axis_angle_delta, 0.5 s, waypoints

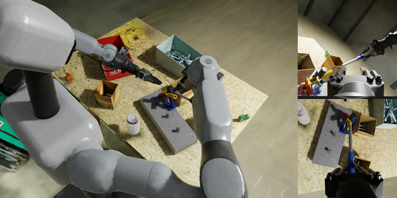R 505 -227 277, 30 10 -95, 95 3 30, 19. L 472 -23 280, 32 -92 -21, -69 -38 62, 44. Camera -48 -480 1045, 43 44 -79, 71 -70 0

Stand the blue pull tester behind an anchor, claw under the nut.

right position: 0.0 0.0 0.0; gripper: 0.0
left position: 4.6 3.2 -7.7; rotation: 0.74 -0.67 0.00 35.7; gripper: 4.4
